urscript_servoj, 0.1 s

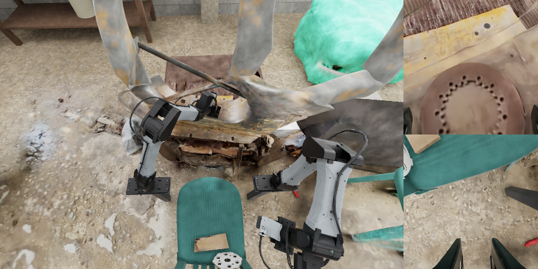R joints 165 81 58 -69 15 95, -201 -212 609, 10 23 -97, 94 -34 1, 24. L joints -38 125 76 6 -7 -10, 450 -13 529, 65 -35 -68, -44 -90 4, 98. Camera -166 47 1362, 46 0 -89, -2 -100 -1
servoj([2.8731, 1.4149, 1.0081, -1.2001, 0.2540, 1.6589]) # right
rq_move(192) # right
servoj([-0.6643, 2.1894, 1.3256, 0.1115, -0.1206, -0.1713]) # left
rq_move(2) # left

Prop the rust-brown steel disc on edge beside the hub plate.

servoj([-0.6654, 2.2258, 1.3316, 0.1138, -0.1183, -0.1780]) # left
rq_move(0) # left
